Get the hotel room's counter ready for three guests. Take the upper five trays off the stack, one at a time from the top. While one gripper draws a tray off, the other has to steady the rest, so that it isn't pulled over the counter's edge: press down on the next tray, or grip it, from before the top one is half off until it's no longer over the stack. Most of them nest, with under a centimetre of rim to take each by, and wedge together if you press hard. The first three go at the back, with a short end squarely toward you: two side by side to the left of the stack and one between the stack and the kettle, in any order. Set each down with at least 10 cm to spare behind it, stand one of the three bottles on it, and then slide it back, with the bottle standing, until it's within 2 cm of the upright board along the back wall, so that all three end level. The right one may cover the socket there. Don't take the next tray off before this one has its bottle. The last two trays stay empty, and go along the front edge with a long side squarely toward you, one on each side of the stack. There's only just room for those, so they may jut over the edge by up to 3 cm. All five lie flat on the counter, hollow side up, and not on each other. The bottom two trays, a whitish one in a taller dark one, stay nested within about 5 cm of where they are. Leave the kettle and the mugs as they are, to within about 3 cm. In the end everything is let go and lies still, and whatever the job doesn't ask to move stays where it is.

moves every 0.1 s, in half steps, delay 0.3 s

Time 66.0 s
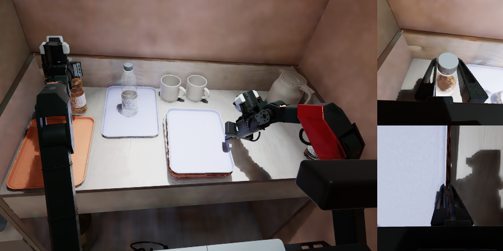C545 R556663400470589534595529510002 L409625437472532591595500530031

L498464500510500503490
L500460502510500503490
L500466500508500503490
L500476500506500503490
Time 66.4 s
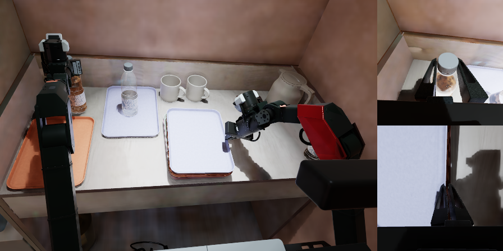C545 R556663400470589534595529510002 L409624437472531591595500530031

L500490500
hold
L498504500
L500504500
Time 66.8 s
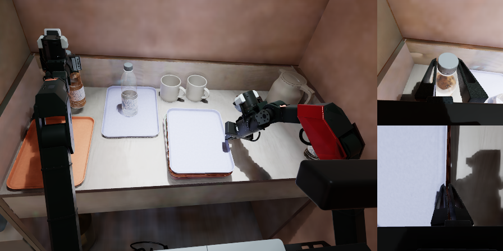C545 R556663400470589534595529510002 L409619438471527592595500530031

L500504500
L500504500
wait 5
L499500474
L497502447
L495498427
L494494423
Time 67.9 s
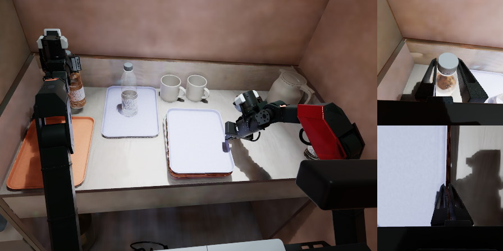C545 R556663400470589534595529510002 L409620436471527592595500530031

L496496423
L498500425
L496502425
L496500425
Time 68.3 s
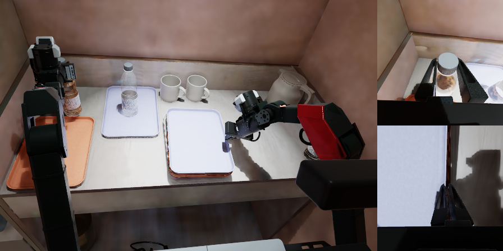C545 R556663400470589534595529510002 L408620423471527592595500530031

L496498425
L498500425
L498502425
L498502425
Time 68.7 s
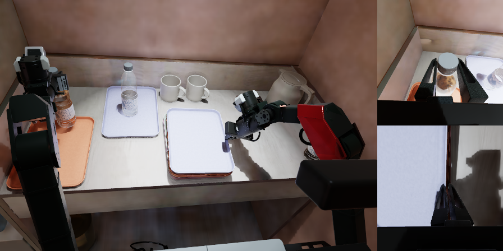C545 R556663400470589534595529510002 L407620409471528592595500530031

L495502429
L496504437
L499504456
L499512468
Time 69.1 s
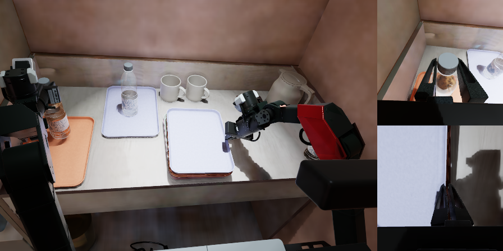C545 R556663400470589534595529510002 L406621395471528592595500530031

L500518476
L498520478
L500518482
L501514490
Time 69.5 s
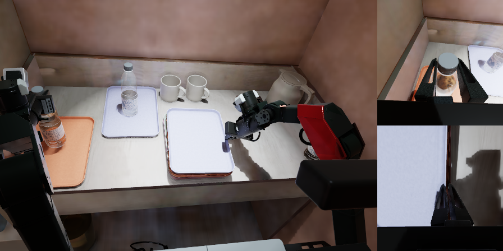C545 R556663400470589534595529510002 L406622387471527592595500530031

L502514496
L502516500
L500520500
L500522500
